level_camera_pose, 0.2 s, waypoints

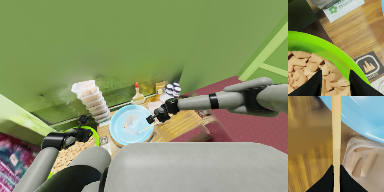R 113 590 336, 1 100 2, -48 -1 88, 6. L -364 589 246, 5 88 47, 99 2 -14, 32. Base. Camera 1004, -1 71 71, 100 1 0
R528647334501600502452499588006 L409647311505588547599502486032 B500500500

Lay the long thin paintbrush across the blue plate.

R523647333501600501455499589000 L407648310505588548599501487033
